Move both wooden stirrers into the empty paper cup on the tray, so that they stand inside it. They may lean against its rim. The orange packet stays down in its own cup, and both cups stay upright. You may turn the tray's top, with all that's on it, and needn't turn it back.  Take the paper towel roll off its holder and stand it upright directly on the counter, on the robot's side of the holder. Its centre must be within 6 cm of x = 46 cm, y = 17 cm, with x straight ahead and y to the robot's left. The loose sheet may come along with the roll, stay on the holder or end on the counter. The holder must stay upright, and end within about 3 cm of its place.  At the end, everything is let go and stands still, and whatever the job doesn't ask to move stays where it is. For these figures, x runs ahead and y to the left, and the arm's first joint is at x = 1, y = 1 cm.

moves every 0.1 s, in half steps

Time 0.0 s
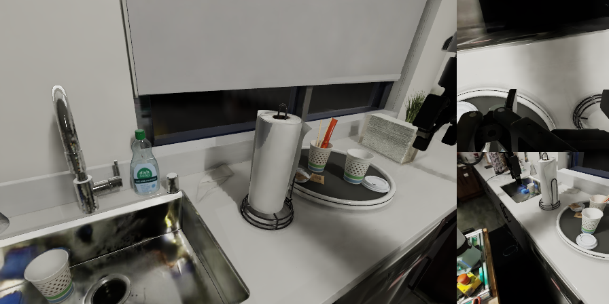C526 R606541355499600502406500465087e652460242

R476490514504500502460
R450478528506498502460
R426468541510498504460
R430470538508500504460
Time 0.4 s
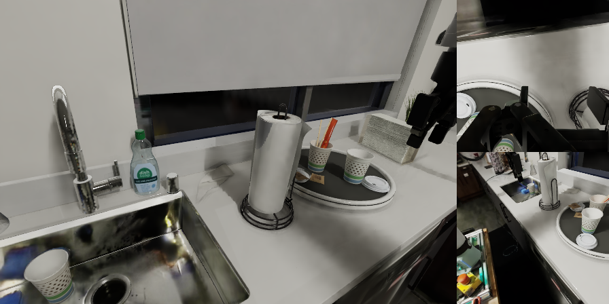C526 R601539357499600506407501463060e651460244

R426470543508500506461
R422468547508500506471
R414464551510500508480
R428470542508502506490
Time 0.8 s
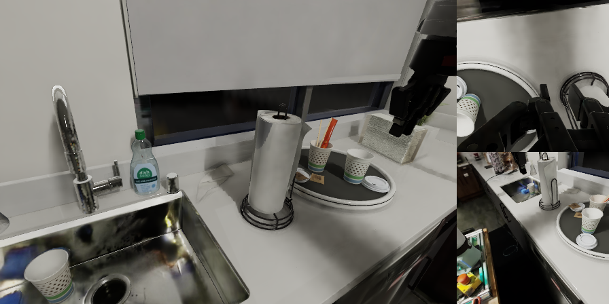C526 R592535362497599510407501462026e649458248

R426470543508502506500
R422468545508500506500
R414462551510500506500
R428468542508500506500
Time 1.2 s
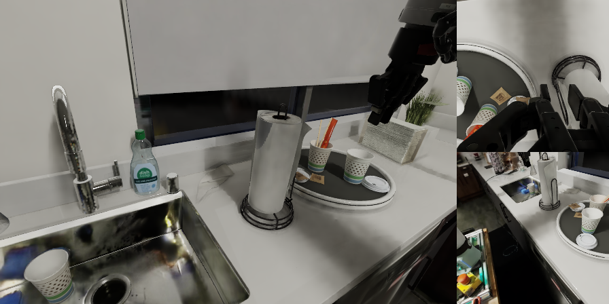C526 R581530368495599515408501461026e645457254

R426468545508500506500
R422466547508500506500
R414462551510500506500
R428470542508502506500
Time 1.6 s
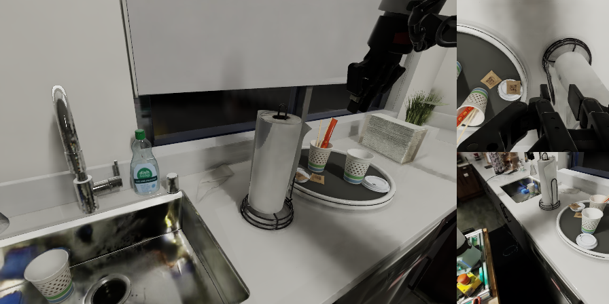C526 R572526372492598518408500460026e642457258

R426472547510502504500
R424474551510502504500
R416470557512500504500
R430476546510500502500
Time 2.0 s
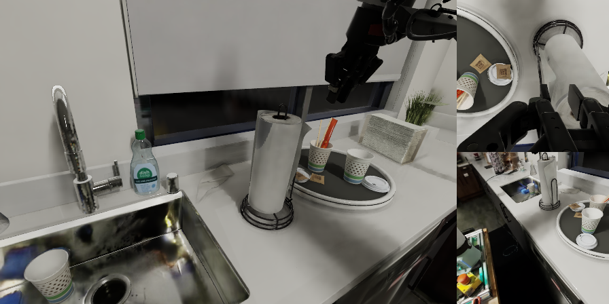C526 R561522378489597523408499460026e638456265

R428480550510502502500
R422484553510502502500
R416486557512502504500
R428488548510502504500
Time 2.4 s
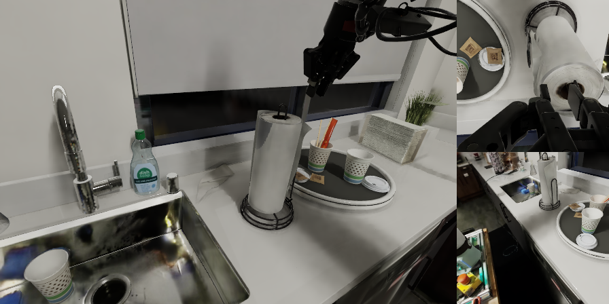C526 R550521384488596527409499459026e634457272

R434492546508502502500
R444492542508502502500
R448490538508502502500
R452492534508502502500
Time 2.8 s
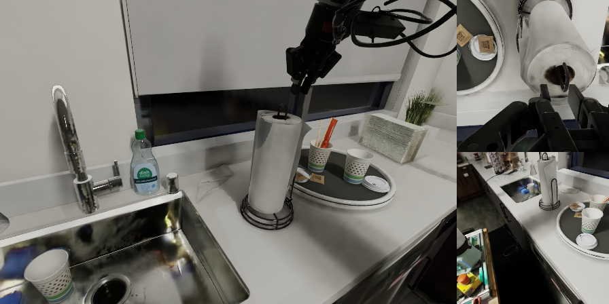C526 R543521388487595529409500459026e630458277

R460492530506502502500
R466492526506502502500
R470492524506502502500
R474492522506502502500
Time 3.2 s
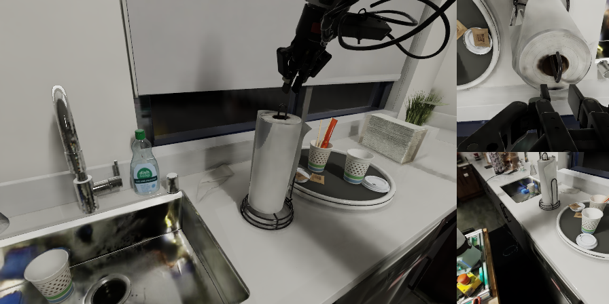C526 R539521391486594530409499459026e628459281

R474492520506502502500
R474492518506502500500
R478492516
R484492514
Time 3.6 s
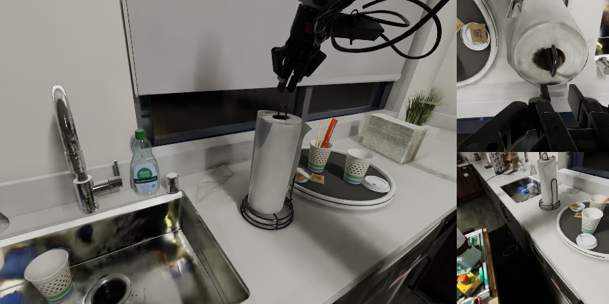C526 R536521392486594531409500459026e627459282

R488492512
R492492510
R494492508
R494494508
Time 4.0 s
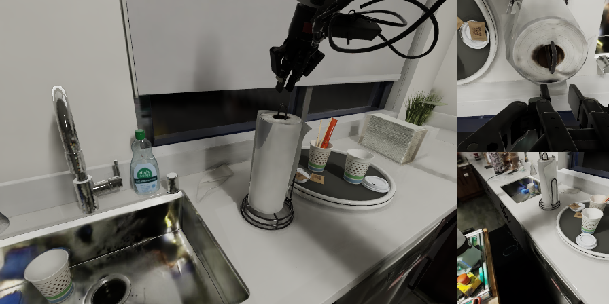C526 R536520393486594532409500460026e627459283

R496494506
R496496504
hold
hold
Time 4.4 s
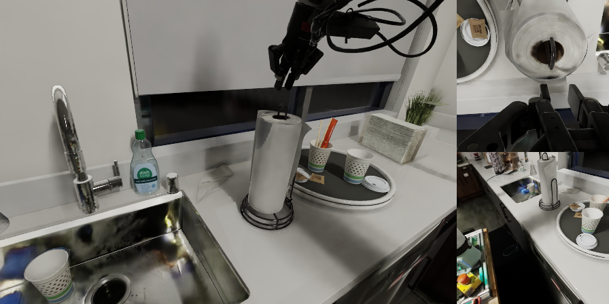C526 R535519394486593533408500460026e626460283

hold
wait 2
R504524496500504500500
R506548494500506500500
R506564494
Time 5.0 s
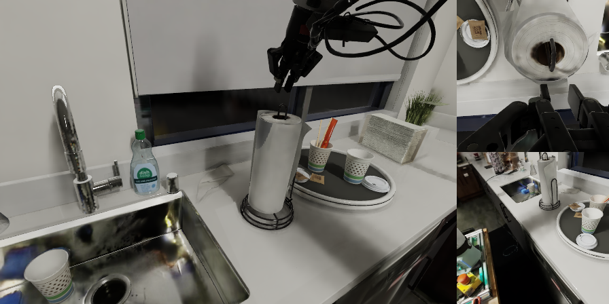C526 R535522394487593533408500462026e626460284

R506572492
R506568492
R508564492
R508544492
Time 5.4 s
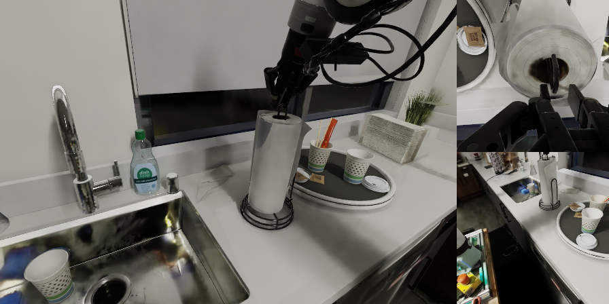C526 R535532394487594533407500463026e625460285

R510526492
R510512492502502502479
R510504492502502502479
R510504492502502502482
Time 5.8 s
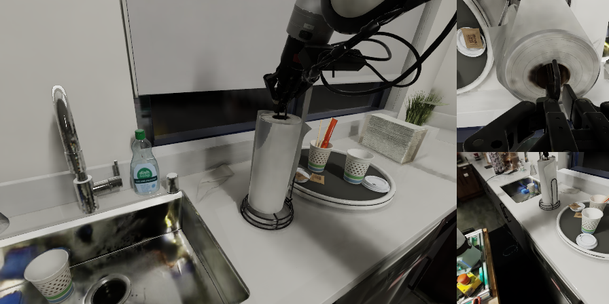C526 R534533394487593533407500463013e625460285

R512504492500500500492
R512504490
R512500492
R512500492
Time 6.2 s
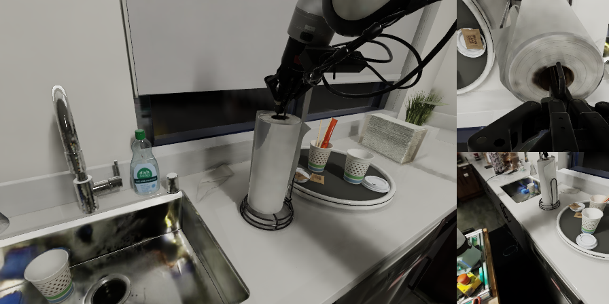C526 R535534394487593533407500463005e626460285

R508500494
R504500496
hold
hold
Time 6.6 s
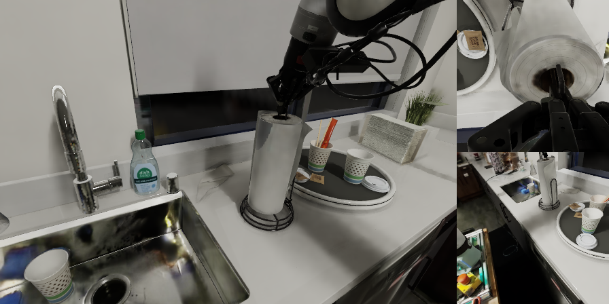C526 R536534393487593534407500463005e626460284

R500514502
R500524502
R500526502
R500532502494500498495
R502534502488500496514
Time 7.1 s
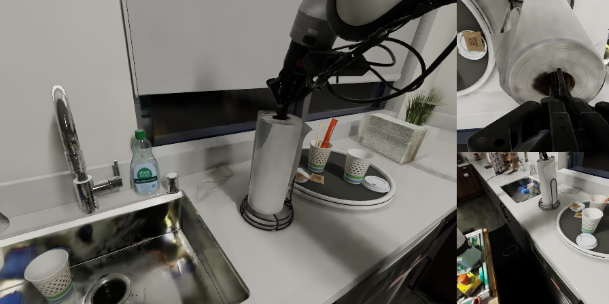C526 R536535393487593534407500463005e626460284

R502538502484500494500
R502540502482500494500
R496536506480498492493
R496534504476498490486
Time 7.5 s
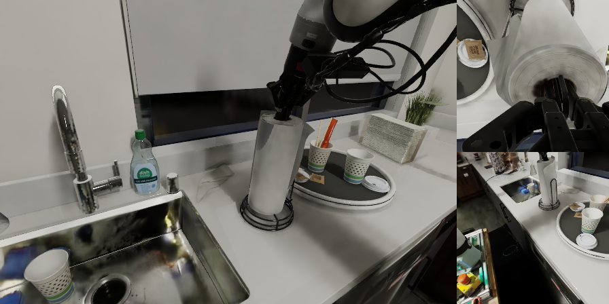C526 R537539392489595529407500464011e625460285

R494538504472498488489
R490530510474496490500
R490528512478496492500
R490526512484496494500
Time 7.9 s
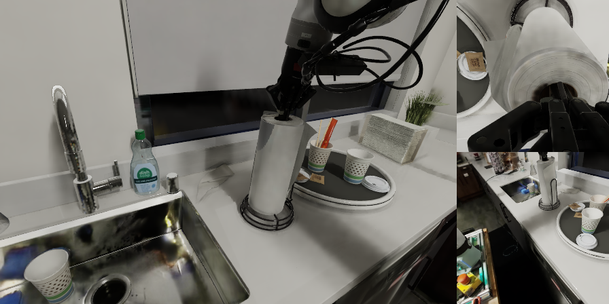C526 R537540391492597521407500464005e624461288

R492526512488496496500
R494526510490496496495
R494524510490496496514
R494524510490498496500
